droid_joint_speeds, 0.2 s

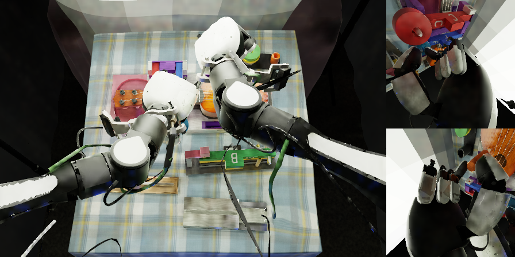R joints -10 -86 73 -71 -46 -16, 548 -71 124, 6 -1 -100, -96 -26 -6, 18, tips 41 96 69, 45 57 80, 26 79 3, 39 82 -12, 57 74 -22. L joints 19 -72 53 82 43 -22, 450 50 80, -8 -26 -96, 96 -26 -1, 7, tips 25 -90 78, 24 -60 80, 19 -76 14, 35 -76 4, 52 -75 -7. Camera 151 -9 869, 34 3 -94, 1 -100 -3

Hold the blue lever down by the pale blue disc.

[-0.03, 0.10, -0.35, -0.10, -0.24, 0.15, 1.00, 0.000, 0.000, 0.000, 0.000, 0.000, 0.000, 0.000, 0.000, 0.000, 0.000, 0.000, 0.000, 0.000, 0.000, 0.000, 0.00, -0.01, 0.01, 0.00, 0.00, 0.00, 0.94, 0.000, 0.000, 0.000, 0.000, 0.000, 0.000, 0.000, 0.000, 0.000, 0.000, 0.000, 0.000, 0.000, 0.000, 0.000]
